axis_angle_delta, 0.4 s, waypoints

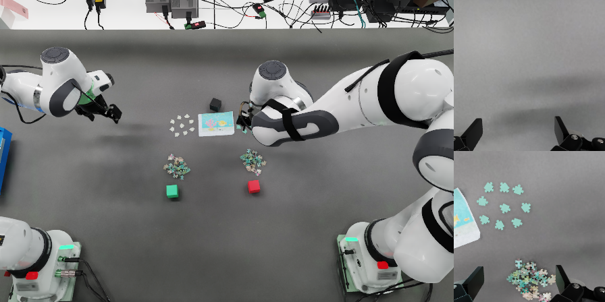R 389 -165 104, 2 0 -100, -30 -95 0, 88. L 459 396 83, 0 0 -100, -14 -99 0, 89. Camera -80 -29 1024, 40 -3 -92, -3 -100 2

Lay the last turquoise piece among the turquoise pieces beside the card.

right position: -0.8 -0.6 -0.1; rotation: -0.03 0.66 0.75 1.6; gripper: 8.9
left position: 0.0 0.0 0.0; rotation: -0.25 0.84 -0.48 0.1; gripper: 8.9
